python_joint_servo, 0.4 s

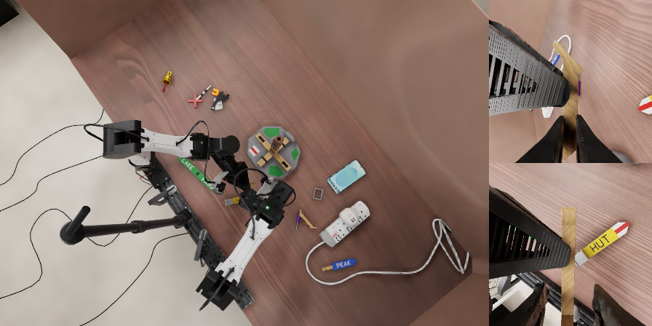R joints 20 87 72 -73 -28 -1, 224 -84 169, -12 45 -89, 31 -83 -46, 34. L joints -34 86 40 11 47 98, 245 -56 154, 8 -91 -40, -36 35 -87, 10. Camera 181 -132 1406, 8 12 -99, 81 -58 0
right.servo_j([0.352, 1.511, 1.260, -1.276, -0.486, -0.023])
right.gripper.move(0.034)
left.servo_j([-0.594, 1.509, 0.697, 0.191, 0.812, 1.709])
left.gripper.move(0.010)

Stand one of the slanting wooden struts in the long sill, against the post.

right.servo_j([0.362, 1.508, 1.239, -1.253, -0.485, -0.010])
right.gripper.move(0.033)
left.servo_j([-0.594, 1.509, 0.697, 0.191, 0.810, 1.709])
left.gripper.move(0.000)
